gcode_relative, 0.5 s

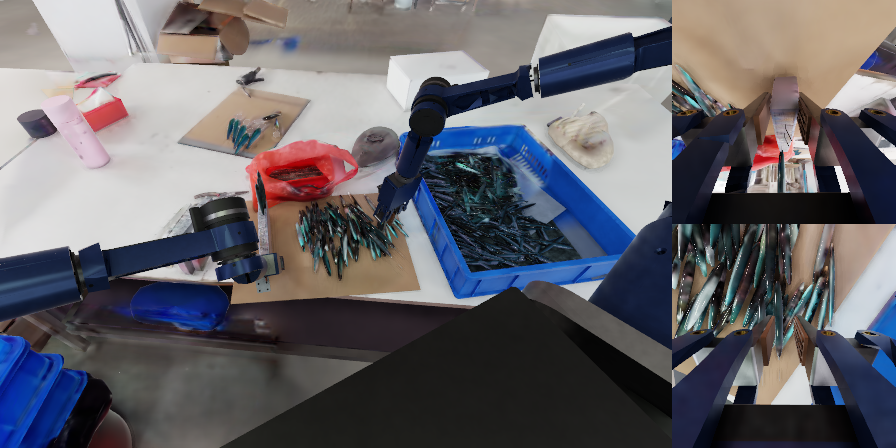R 456 -400 62, 17 2 -98, 15 -99 0, 20. L 476 -79 53, 56 -17 -81, 28 96 0, 24. Base. Head -27 48. Camera 16 -29 683, 59 -31 -74, -46 -89 0

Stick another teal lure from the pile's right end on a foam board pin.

T1 G91 G1 X1.0 Y3.4 Z-12.4 A0.0 B0.0 C0.0 S19.3
T2 G91 G1 X0.0 Y0.0 Z0.0 A0.0 B0.0 C0.0 S19.1
